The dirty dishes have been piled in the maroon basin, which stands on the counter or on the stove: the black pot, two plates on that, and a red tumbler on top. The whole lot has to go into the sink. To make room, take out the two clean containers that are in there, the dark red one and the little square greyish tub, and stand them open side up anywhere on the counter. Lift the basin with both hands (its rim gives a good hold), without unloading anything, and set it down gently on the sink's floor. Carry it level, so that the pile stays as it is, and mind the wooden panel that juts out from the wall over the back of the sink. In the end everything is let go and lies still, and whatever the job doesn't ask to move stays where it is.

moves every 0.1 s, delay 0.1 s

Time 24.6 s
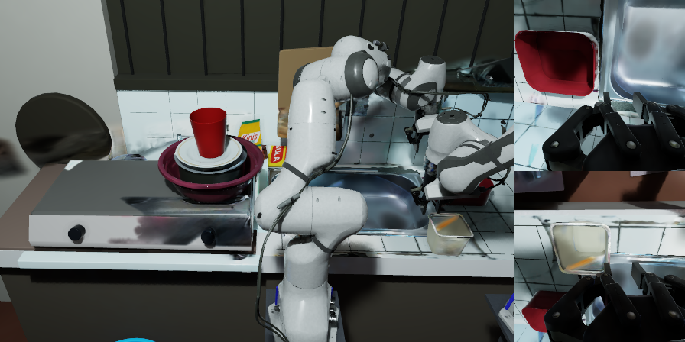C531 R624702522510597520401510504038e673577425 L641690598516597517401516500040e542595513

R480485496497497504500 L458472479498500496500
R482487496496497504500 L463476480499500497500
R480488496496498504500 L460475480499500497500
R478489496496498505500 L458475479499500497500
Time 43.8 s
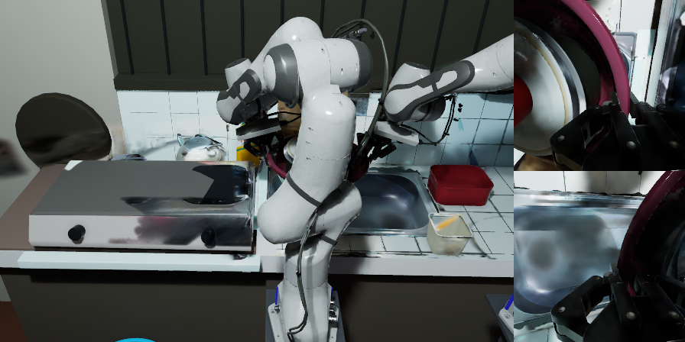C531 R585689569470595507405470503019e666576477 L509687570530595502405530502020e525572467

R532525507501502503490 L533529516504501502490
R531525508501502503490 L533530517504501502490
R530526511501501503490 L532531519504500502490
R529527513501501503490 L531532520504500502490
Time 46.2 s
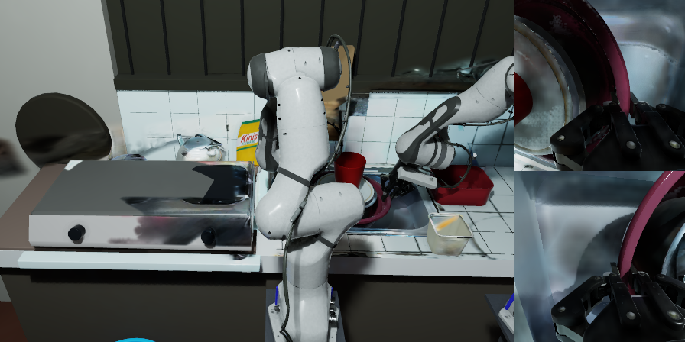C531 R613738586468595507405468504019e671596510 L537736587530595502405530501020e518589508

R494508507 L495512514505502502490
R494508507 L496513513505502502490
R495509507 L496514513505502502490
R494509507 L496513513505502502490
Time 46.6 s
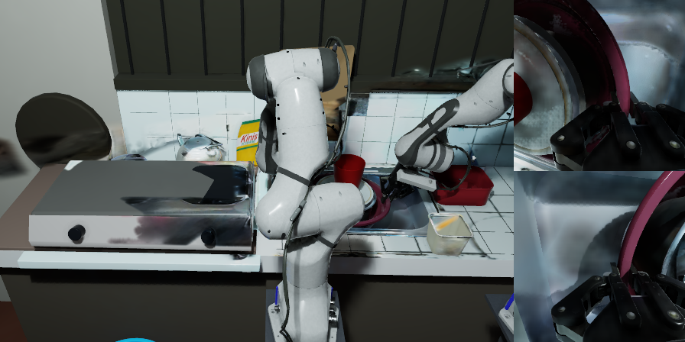C531 R612740586468595507405468504019e671597512 L537738587530595502405530501020e517590509

R494506507 L496510513506502503490
R494503507 L496507512506502503490
R494501506 L496505512506502503490
R495500506 L496504512506502502490
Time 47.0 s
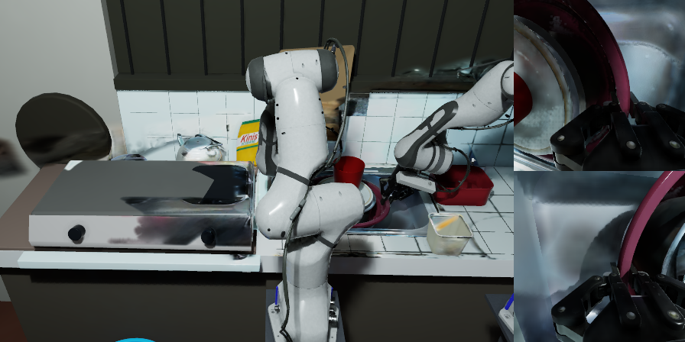C531 R612742586468595507405468504019e671599513 L537741587530595501405530501020e517591511

R495500505 L496504511505502502490
R496501504 L497504510505502502490
R497500502 L498504507504501502490
R498499500 L499502505
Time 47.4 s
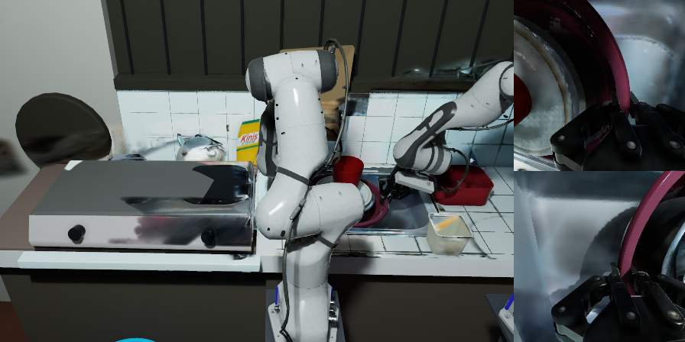C531 R612742588468594508405468504019e670599514 L536741590528596505404528502020e517592512

R498500498 L500501503
R498500497
R498500497
R498500497
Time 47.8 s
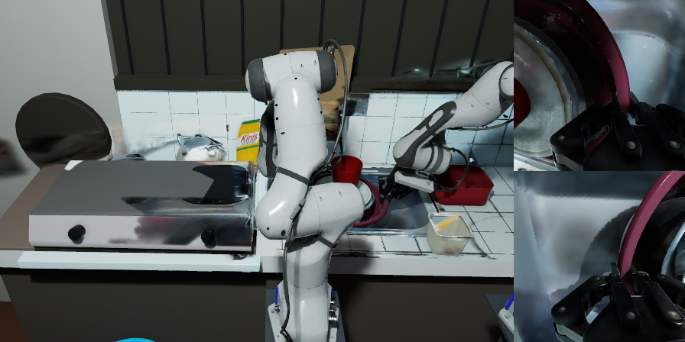C531 R612742588468594509405468504019e670599514 L536742591528596506404527503020e516592512

R498501497
R498501497
R498501497 L500500499
R498502497
R499502497 L500501499
R499503497 L500502499
R499502497499500500519 L500501499499500499518
R499502497499500500519 L500500499499500499518
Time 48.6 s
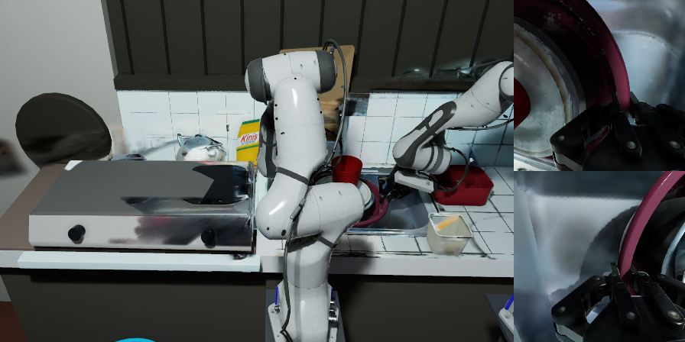C531 R611742588468594509405468504019e670599514 L536742591528596506404527503020e516592512

R499502497499500500519 L500500499499500499518
R502503497499500500511 L499501498499500500510
R511494498 L493493495
R515485498 L488485494
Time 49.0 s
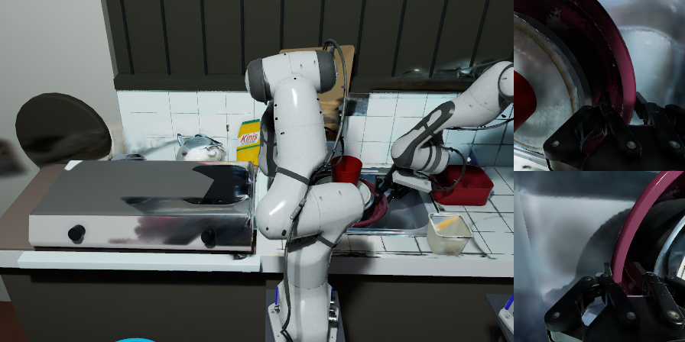C531 R609741588468594509406467502038e670599513 L537741592528596507404528505038e516592512

R520469498 L485469494
R523454498 L483455492
R523442496 L484443491497499500500
R522434493 L485436489497498500500
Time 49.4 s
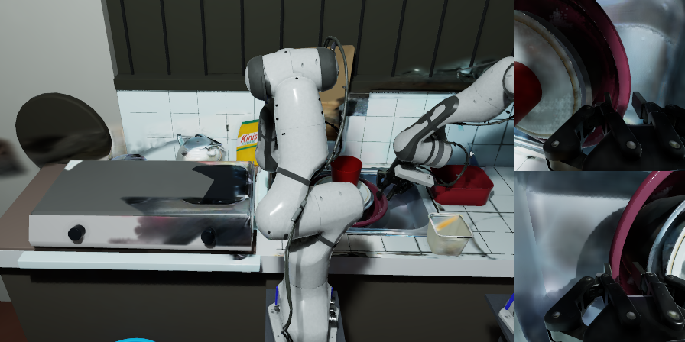C531 R611736589467594508406467502037e671597512 L535736593528596508404528505038e516590509

R520442490 L488443487497498500500
R518454488 L490454485496497501500
R517473487 L493473483496497501500
R515489489 L494489484496497501500
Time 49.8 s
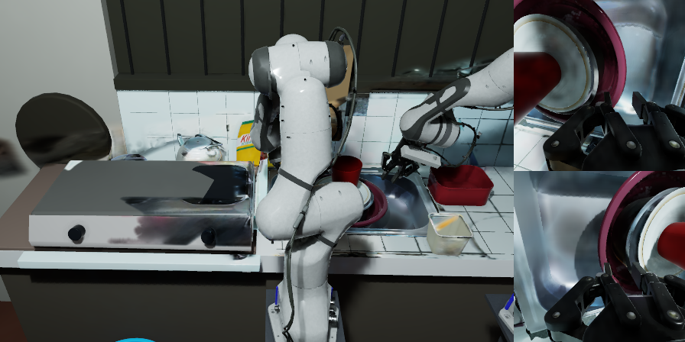C531 R613717590467594509406467502037e672587501 L533717595529595509404528507038e519582498

R514499490 L495499485496497500500
R513503492 L495503486496497500500
R512502494 L495503488496497500500
R511501496 L495502489496497500500
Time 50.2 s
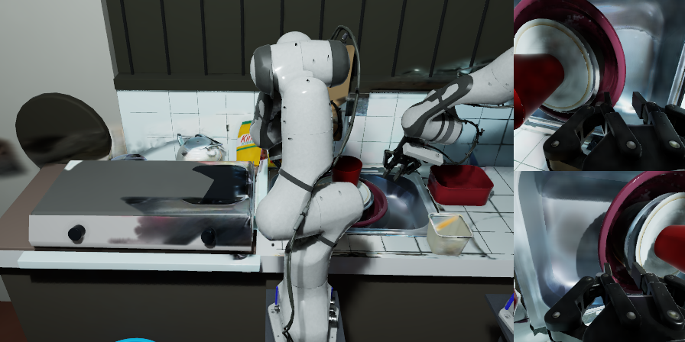C531 R614716588468594508405468502037e673585498 L532715593528596508404528507038e520581496

R510500497 L496501491497497500500
R507499497 L498499494
R503498498 L501498497
R500498498 L503498498
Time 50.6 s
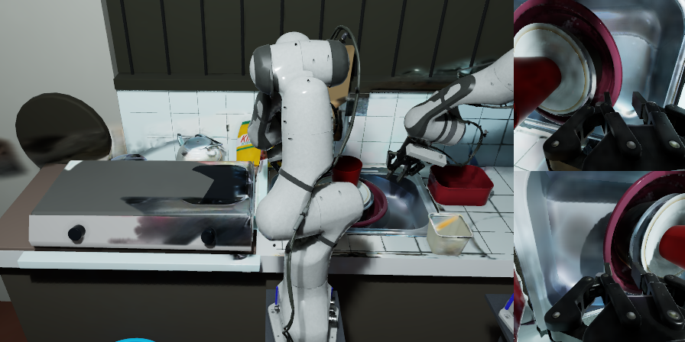C531 R617716588468594508406467504037e673585498 L531716591528596506404528503038e519581495

R499498499 L503498500
hold
hold
hold
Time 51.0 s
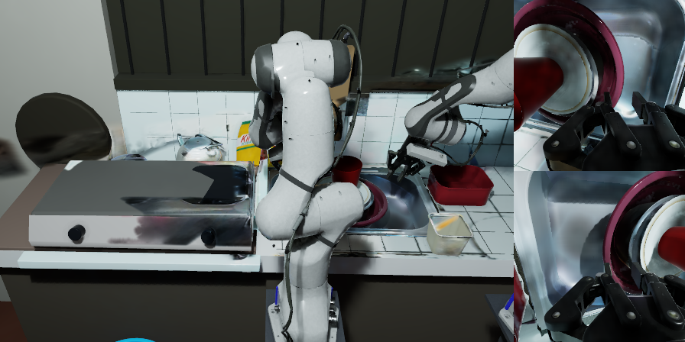C531 R616715587468594508405467503037e673585497 L532715591528596506404528503038e520580494

hold
hold
hold
hold
